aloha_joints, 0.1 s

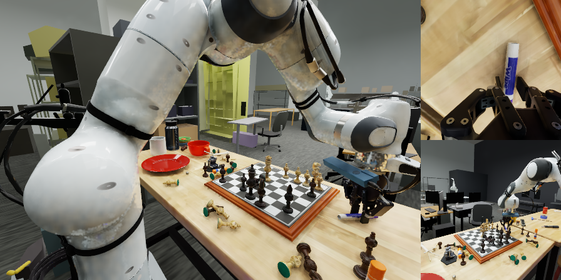R joints -17 32 -8 -103 8 135 9, 599 -270 12, 0 0 -100, 63 78 0, 32. Camera -39 -310 370, 64 73 -25, 75 -66 0
[-0.305, 0.553, -0.135, -1.792, 0.135, 2.354, 0.165, 0.36]

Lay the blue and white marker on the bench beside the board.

[-0.305, 0.552, -0.134, -1.793, 0.131, 2.348, 0.167, 0.00]
